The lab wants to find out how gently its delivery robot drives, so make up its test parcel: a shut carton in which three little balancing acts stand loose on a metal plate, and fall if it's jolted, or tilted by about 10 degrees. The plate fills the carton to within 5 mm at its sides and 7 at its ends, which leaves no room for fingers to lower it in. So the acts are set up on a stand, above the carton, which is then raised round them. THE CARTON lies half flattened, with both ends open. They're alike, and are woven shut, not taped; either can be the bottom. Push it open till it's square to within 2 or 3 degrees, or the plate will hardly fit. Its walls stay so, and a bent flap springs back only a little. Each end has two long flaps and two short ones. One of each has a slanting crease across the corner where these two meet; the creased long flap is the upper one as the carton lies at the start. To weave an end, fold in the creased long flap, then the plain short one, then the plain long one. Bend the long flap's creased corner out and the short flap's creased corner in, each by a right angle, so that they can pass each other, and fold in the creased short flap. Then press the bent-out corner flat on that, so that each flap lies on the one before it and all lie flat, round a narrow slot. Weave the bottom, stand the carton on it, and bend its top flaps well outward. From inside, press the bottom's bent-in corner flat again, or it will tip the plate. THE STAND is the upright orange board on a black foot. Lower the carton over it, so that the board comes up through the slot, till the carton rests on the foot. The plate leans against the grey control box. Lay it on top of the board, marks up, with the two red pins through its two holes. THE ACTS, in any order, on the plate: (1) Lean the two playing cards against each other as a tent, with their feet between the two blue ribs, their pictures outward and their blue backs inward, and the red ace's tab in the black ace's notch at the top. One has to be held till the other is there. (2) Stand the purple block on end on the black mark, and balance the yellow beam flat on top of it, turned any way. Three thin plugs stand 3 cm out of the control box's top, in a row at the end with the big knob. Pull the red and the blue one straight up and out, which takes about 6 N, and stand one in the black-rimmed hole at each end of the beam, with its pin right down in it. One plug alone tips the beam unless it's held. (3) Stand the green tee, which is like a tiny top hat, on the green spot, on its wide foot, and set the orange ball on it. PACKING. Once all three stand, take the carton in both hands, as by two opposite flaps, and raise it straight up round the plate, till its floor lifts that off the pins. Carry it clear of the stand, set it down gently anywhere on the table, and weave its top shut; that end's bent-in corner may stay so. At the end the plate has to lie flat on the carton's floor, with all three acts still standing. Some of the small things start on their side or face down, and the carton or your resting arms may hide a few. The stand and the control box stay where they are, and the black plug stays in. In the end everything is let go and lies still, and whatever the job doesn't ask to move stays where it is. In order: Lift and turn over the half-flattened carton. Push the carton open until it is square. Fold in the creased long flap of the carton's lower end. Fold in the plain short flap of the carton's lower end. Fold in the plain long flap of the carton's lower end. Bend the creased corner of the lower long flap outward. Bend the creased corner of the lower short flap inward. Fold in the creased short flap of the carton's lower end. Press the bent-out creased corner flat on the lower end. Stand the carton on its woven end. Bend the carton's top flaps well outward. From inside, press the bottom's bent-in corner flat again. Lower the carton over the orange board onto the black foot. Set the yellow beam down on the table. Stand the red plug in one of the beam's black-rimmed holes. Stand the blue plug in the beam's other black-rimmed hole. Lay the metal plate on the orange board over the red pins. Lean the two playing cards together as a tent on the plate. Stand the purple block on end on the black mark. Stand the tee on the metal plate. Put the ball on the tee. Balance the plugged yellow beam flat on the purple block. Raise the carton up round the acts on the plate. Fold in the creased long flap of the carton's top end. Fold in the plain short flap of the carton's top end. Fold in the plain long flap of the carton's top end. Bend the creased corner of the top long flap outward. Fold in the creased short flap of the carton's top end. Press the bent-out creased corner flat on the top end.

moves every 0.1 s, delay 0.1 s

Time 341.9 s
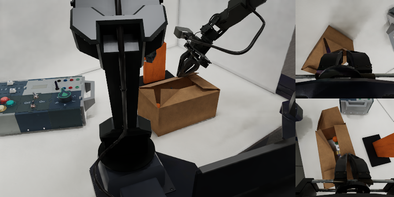C534 R529613451444582486480502598000 L489590412512596526409500542006

R504514490
R509487494499498500540
R515464496499498501540
R526461500499499504529
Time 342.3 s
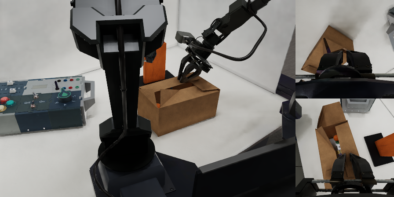C534 R530613449444581486480503598020 L489590412512596526409500542006

R535471505499500506510
R538482507499501506500
R530489505499501504500
R524491502499500504500
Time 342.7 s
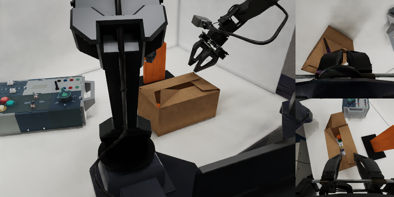C534 R541603451438577485480502598039 L489590412512596526409500542006

R522493501499500504500
R521494502498500503500
R518496502498501503500
R515497500
